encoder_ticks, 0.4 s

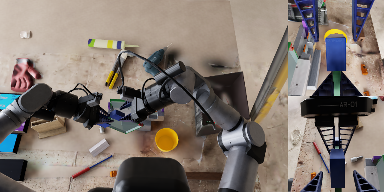R joints -78 -41 37 -93 -106 76 -113, 362 86 335, -12 78 -61, 99 3 -15, 46. L joints -92 89 -90 -99 -19 -59 -12, 353 126 293, -6 -83 -55, -99 -4 16, 10. Camera 55 -18 1173, 41 2 -91, 2 -100 -1
1158,1582,2463,987,847,2914,765,46,1007,3061,1025,920,1833,1382,1917,10

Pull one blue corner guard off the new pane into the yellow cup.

1168,1599,2477,982,865,2892,768,1,1007,3061,1026,920,1834,1381,1916,0
